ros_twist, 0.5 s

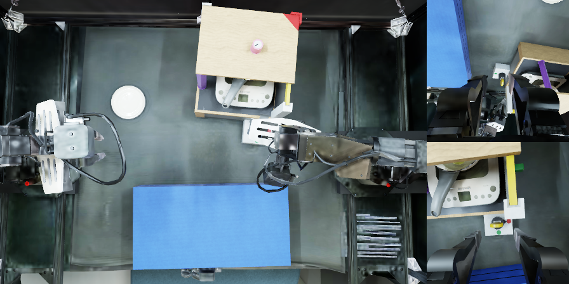R 92 -157 175, 28 3 -96, -17 -98 -8, 48. L 28 216 295, 6 -50 -87, 99 12 0, 25. Camera -4 5 848, 8 -2 -100, 0 -100 2

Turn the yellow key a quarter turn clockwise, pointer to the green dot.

right_twist: {linear: {x: -0.004, y: 0.010, z: -0.057}, angular: {x: -0.08, y: -0.04, z: 0.06}}
right_gripper: {position: 0.049}
left_twist: {linear: {x: 0.000, y: 0.000, z: 0.000}, angular: {x: 0.00, y: 0.00, z: 0.00}}
left_gripper: {position: 0.026}
